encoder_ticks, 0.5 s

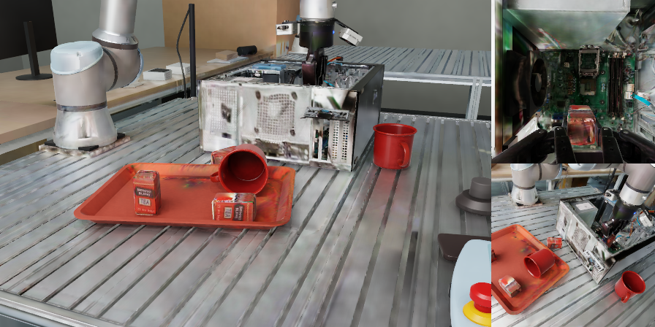R joints 93 -78 106 -120 -91 2, 532 156 130, 0 0 -100, -2 100 0, 38. Camera 796 -886 352, -36 87 -34, 92 38 0
3101,1161,3260,683,1018,2076,38

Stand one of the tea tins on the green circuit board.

3104,1193,3286,628,1017,2087,0
